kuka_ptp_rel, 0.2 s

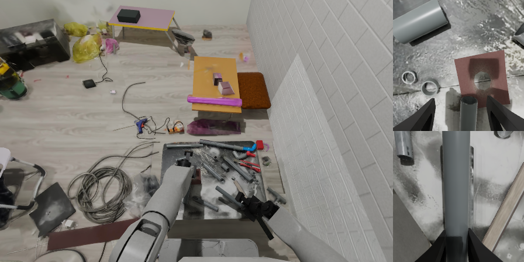R joints 7 -25 34 65 9 -14 25, 330 -175 69, 24 37 -90, 84 -55 0, 21. L joints 12 1 -20 -42 16 39 -8, 509 114 78, 24 -3 -97, -14 -99 0, 54. Torso joints -376. Base. Camera 160 58 1126, 50 1 -86, 1 -100 0

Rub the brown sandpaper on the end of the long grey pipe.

R: GRIP(0.0)
L: PTP_REL {A1 4.72, A2 -1.44, A3 -0.29, A4 10.04, A5 0.00, A6 -0.67, A7 1.00}
L: GRIP(54.7)
